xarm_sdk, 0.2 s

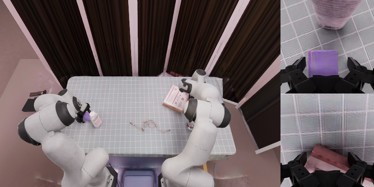R 656 -402 27, 0 2 -100, -100 0 0, 85. L 418 425 33, -8 -24 -97, -96 30 0, 85. Camera -106 -22 1259, 53 2 -85, 5 -100 0
right.set_servo_cartesian([656.0, -402.3, 27.4, 179.8, 1.2, -89.7])
right.set_gripper_position(849)
left.set_servo_cartesian([417.7, 424.6, 33.2, 179.7, -14.8, -107.1])
left.set_gripper_position(848)

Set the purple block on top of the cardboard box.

right.set_servo_cartesian([643.7, -349.3, 35.1, 180.2, 0.2, -90.5])
right.set_gripper_position(850)
left.set_servo_cartesian([421.4, 425.8, 32.8, 179.8, -14.9, -107.2])
left.set_gripper_position(849)
